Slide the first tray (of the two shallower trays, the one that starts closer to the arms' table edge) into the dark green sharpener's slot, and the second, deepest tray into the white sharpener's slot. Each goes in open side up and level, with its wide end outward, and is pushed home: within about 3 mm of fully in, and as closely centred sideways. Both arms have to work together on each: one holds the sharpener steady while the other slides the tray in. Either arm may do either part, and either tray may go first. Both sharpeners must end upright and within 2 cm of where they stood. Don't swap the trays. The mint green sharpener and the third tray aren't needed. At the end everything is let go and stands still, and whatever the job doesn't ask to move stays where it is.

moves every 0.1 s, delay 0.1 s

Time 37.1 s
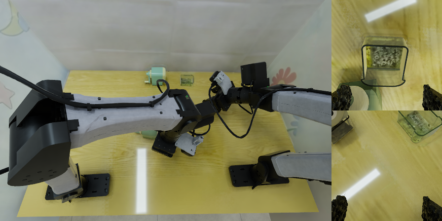C562 R546638339444572542560500580071 L501639290482598504466498406066

L513494497502502500500
L512492497
L512490497501500497500
L512488498500499495500
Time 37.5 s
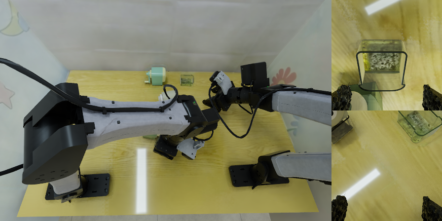C562 R546638339444572542559500580071 L501641290477597506464498407066

L513488498500499494500
L513488497500499494500
L513488497500499494500
L511489497499499494500
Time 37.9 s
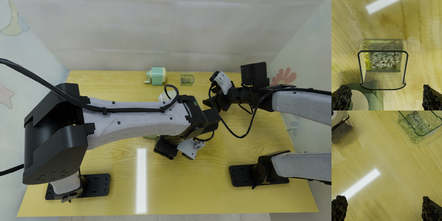C562 R546638339444572542559500580071 L502640290478597507464499407066

L507492497499499496500
L504494498499499497500
L503495498499499497500
L502496498
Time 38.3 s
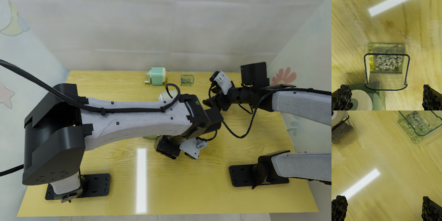C562 R545638339444572541559500581071 L503639290480598507465500406066

L502496498
L501496499
L501496500
L500498500
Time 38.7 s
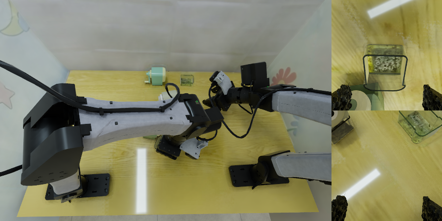C562 R545638339444572541559500581071 L504638289482598507465500406066

L500499500
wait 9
L499506501
L498510502500501501500
L496518503500502501500
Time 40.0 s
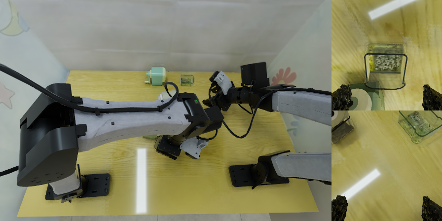C562 R545638339444571541559500581071 L504638289482598507465500406066

L496524504
L497526506500503499500
L502520506501503498500
L504518507501503498500
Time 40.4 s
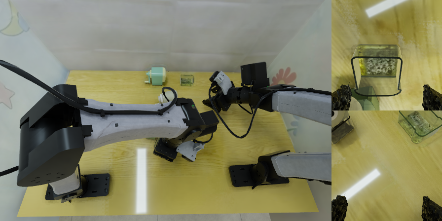C562 R545638339444571541559500581071 L501643288480598506463498407066

L504517508501502498500
L501518508
L500519507
L500519508
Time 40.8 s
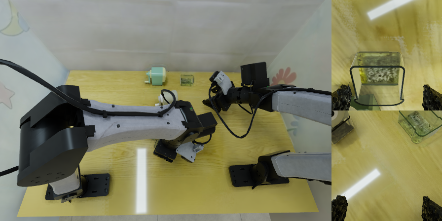C562 R545638339444572541559500581071 L502645288482598507462499407066

L499520508
L499521508
L498519507
L499516507
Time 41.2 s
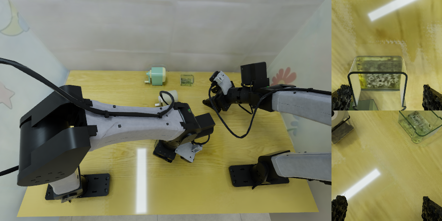C562 R545638339444572541559500581071 L502647289483598507462500407066

L499515507500501501494
L498514506500501502494
L498514506500501502488
L498514506500500502488
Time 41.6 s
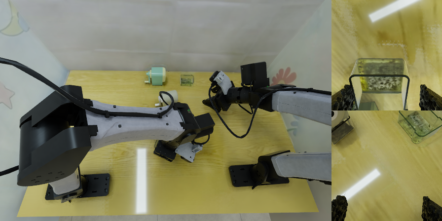C562 R545638339444571541559500581071 L502648289484598507462500407054

L498513505500500502488
L498509503500500502488
L499504502500501501490
L500504502500501501494
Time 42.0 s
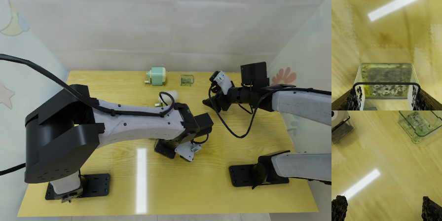C562 R545638339444571541559500581071 L502650290483598506462499408048

L499504501500500501494
L500504501500500501494
L500504501500500501504
L500504501
L499504501
L500504501
L500504501
L500504501
L499504501
L500504501
L500504501
L499504501
L500504501
L499504501
L502501498
L504499496
L508494491500498500500
L512489487500495500500
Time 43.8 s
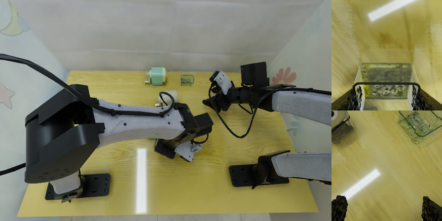C562 R545638339444571541559500581071 L502650290482598506462499408048

L514488489500488500500
L514487490500483500500
L509487494500477501500
L506487496499473501500
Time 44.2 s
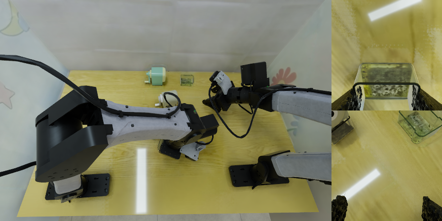C562 R545638339444571541559500581071 L506649290482598506475501403048

L504487497498471501500
L504487497498469501500
L503487499498468501500
L503487500498468501500
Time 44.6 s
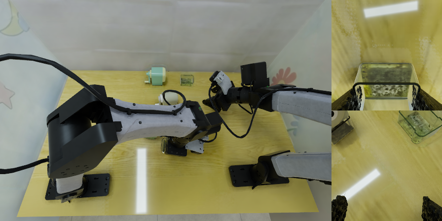C562 R545638339444571541559500581071 L508649291482598502498502400048

L503487499498468501500
L503487499498468501500
L504487499498468501500
L504487499498468501500
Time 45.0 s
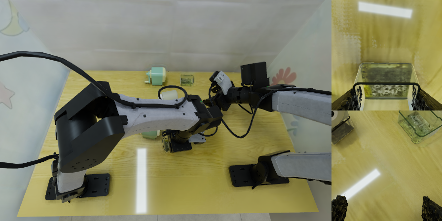C562 R545638339444571541559500581071 L510649293482598497526502403048

L504486500498468501500
L504486500497468501500
L505486500497468501500
L504486499497468501500
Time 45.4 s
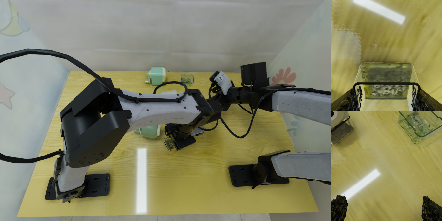C562 R545638339444571541559500581071 L512649295485599492555502416048

L504486498498468501500
L504486498498468501500
L505486499498468501500
L506486500497467501500
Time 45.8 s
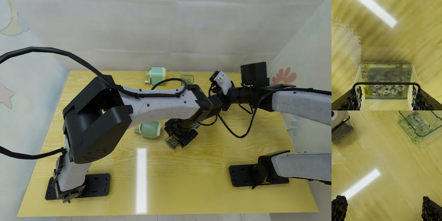C562 R545638339444571541559500581071 L513649297488599488576501435048

L506487501497467501500
L506486501497467501500
L506486500497468501500
L507486500498468501500
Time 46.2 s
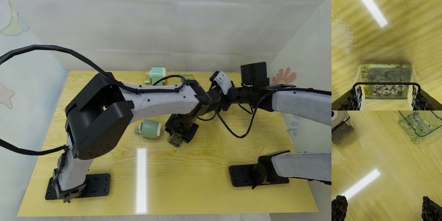C562 R545638339444571541559500581071 L514649299492598485591501459048

L507486501498468500500
L508487502498468500500
L510488503498469499500
L512489504499470499500
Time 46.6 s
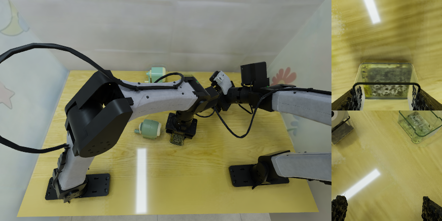C562 R545638339444571541559500581071 L514649300494598482599503486048

L513494503500476498500
L513499503500481497500
L512501502500487497500
L510504502500491497500
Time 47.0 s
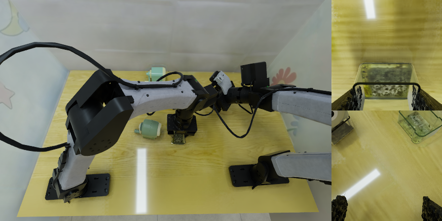C562 R545638339444571541559500581071 L516649300497598481600503501048

L508503502500494498500
L507503501500495498500
L505503501500496499520
L505503500500496499520
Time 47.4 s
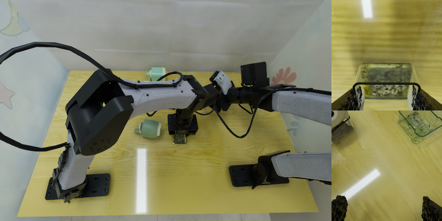C562 R545638339444571541559500581071 L517651301499598482600502503060

L503501499500497499513
L501496498499497500500
L502494499
L502494499
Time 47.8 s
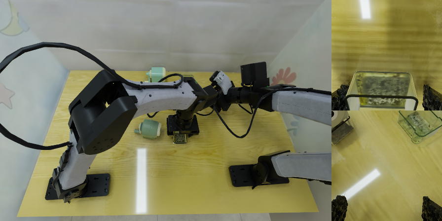C562 R545638339444571541559500581071 L517652301499598482600502505066

L501489499
L501484499
L500472500501501499500
L499461499
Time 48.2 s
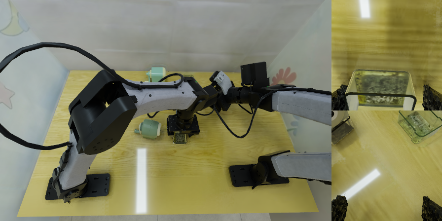C562 R545638339444571541559500581071 L518651301499598482600502506066

L495455500504507500522
L491450500507512499522
L487451500511518499512
L484454502514523499500
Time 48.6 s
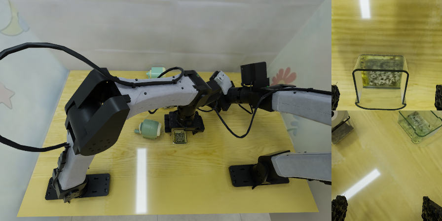C562 R545638339444571541559500581071 L517642302500599484600501501088

L482458503516526499500
L480464501517528499500
L477469500517528499500
L480470502517529498500
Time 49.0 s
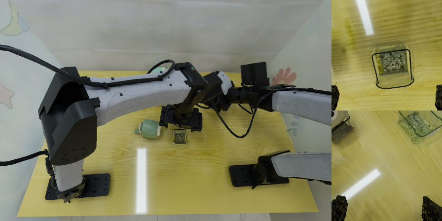C562 R545638339444571541559500581071 L511632302499600498597500477088

L484473506518529495500
L486476508519529493500
L484481509519529491500
L485484511519529490500
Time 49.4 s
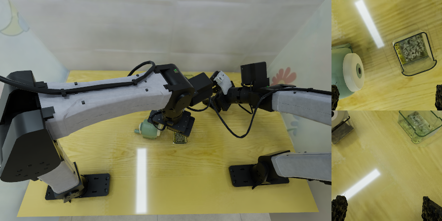C562 R545638339444571541559500581071 L504629301502600507590501457088

L486485513519529488500
L487485516519528486500
R497501494500502500500 L487485517519528485500
R494501489500505500500 L490484516518528484500
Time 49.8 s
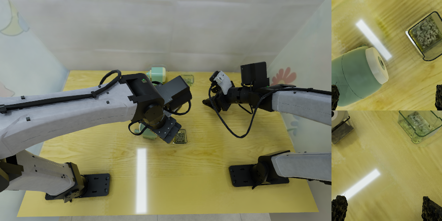C562 R545637339444571541559500581071 L495628302513598516578500437088

R488501477500511499500 L493484513517528484500
R484502464500517499500 L495485512515528483500
R489502470500517499500 L501485509513523486500
R494503474500522500500 L502485508512523486500
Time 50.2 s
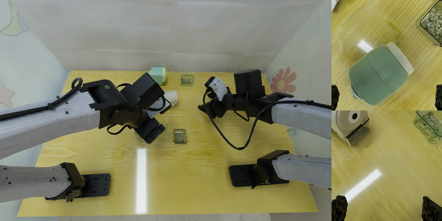C562 R538637328446571545564500576071 L488628304528594521562498422088

R496505475500526499500 L502485507512523485500
R495506472500524499500 L499486506511521486500
R497504472501527499500 L498485505512522485500
R501506473500531499500 L500484505512524484500
